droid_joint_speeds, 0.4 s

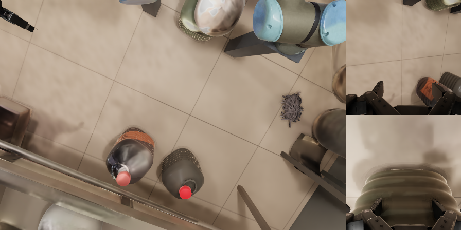R joints 109 13 84 -153 -76 199, 210 -16 117, -60 5 -80, -5 -100 -2, 88. L joints 206 -59 114 -129 -71 -65, -402 621 637, -18 -41 -89, 1 -91 42, 87. Camera -314 85 1531, -18 -14 -97, 43 -90 5

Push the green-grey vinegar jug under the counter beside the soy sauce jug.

[0.01, -0.01, 0.03, -0.05, 0.00, 0.01, 0.00, 0.00, 0.00, 0.00, 0.00, 0.00, 0.00, 0.01]
